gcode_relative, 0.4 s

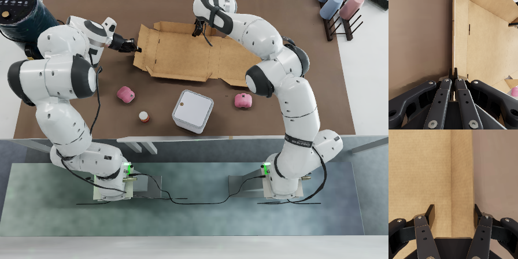R 696 5 32, 0 36 -93, 99 -13 -5, 58. L 574 290 42, 13 -67 -73, -8 -74 66, 4. Camera -156 16 1131, 27 0 -96, -1 -100 0

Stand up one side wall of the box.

T1 G91 G1 X6.4 Y-1.7 Z-1.9 A-0.2 B0.1 C0.3 S28.1
T2 G91 G1 X0.4 Y0.4 Z-0.3 A0.0 B0.0 C0.0 S0.0
